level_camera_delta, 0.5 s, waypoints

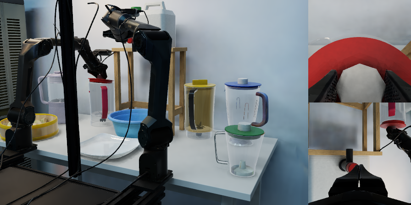R -125 -15 1337, 10 34 93, -99 0 10, 0. L -275 164 1629, 33 75 58, 87 0 -49, 41. Camera 421, 0 18 98, 100 1 0

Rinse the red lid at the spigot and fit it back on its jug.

R500500500 L506506507506500496459
